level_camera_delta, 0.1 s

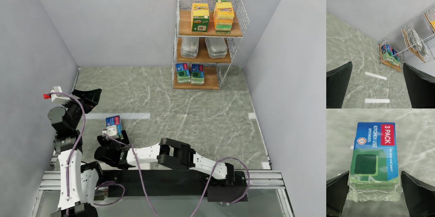R -245 922 387, -23 25 94, 97 -2 24, 84. L -298 663 464, 14 2 99, 68 -73 -8, 85. Camera 974, 1 86 51, 100 -1 0

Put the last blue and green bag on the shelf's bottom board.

R499519501499500500501 L500500500500500500500
